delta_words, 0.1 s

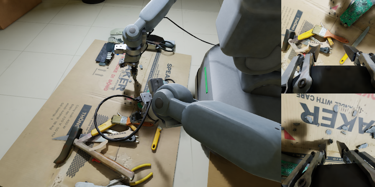R -35 700 664, 0 100 9, 1 -9 100, 30. L -4 593 324, -29 90 32, 94 20 29, 67. Camera 729, 0 79 61, 100 0 0

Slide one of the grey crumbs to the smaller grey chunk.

R right 0 tipaway 0 close 1 L right 18 down 12 near 6 tipnear 5 cw 8 tipright 2 close 9
